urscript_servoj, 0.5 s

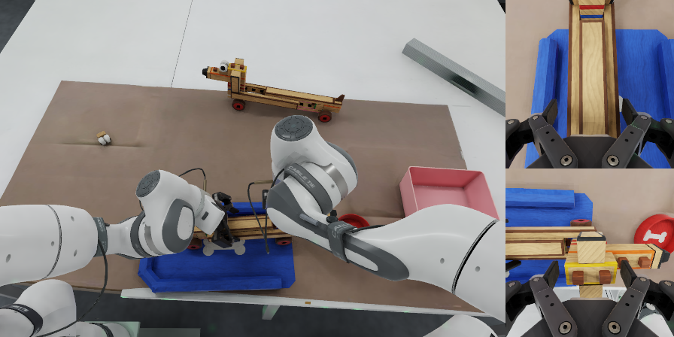R joints 45 -10 -3 -127 -4 111 38, 351 -97 178, -2 -10 -99, 12 -99 9, 84. L joints -75 -14 26 -154 -50 162 84, 334 49 75, 7 -54 -84, -99 -11 -1, 86. Camera 0 -1 975, 51 1 -86, 6 -100 2
servoj([0.7775, -0.1823, -0.0575, -2.2140, -0.0650, 1.9360, 0.6593]) # right
rq_move(11) # right
servoj([-1.3077, -0.2393, 0.4614, -2.6897, -0.8661, 2.8330, 1.4717]) # left
rq_move(5) # left

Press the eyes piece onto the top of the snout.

servoj([0.7564, -0.2332, -0.1037, -2.1661, 0.0247, 1.8370, 0.7462]) # right
rq_move(9) # right
servoj([-0.9724, -0.4459, 0.2777, -2.6918, -0.3453, 2.5816, 1.1664]) # left
rq_move(4) # left
